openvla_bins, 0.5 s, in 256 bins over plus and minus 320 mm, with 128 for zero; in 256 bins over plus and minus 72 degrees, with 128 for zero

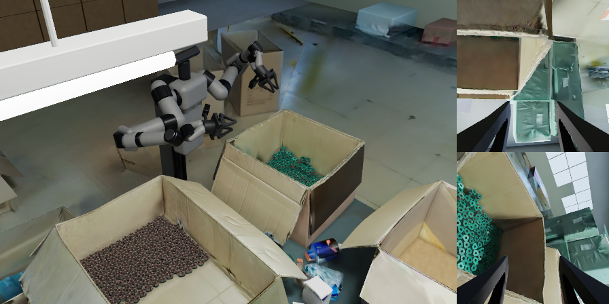R 15 -110 1668, 89 -8 45, 32 -59 -74, 47. L 230 -315 2003, 62 79 6, 54 -48 69, 42. Base. Camera 2072, 0 -83 -56

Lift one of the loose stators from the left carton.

128 128 128 128 128 128 136 128 128 128 128 128 128 121 137 124 130
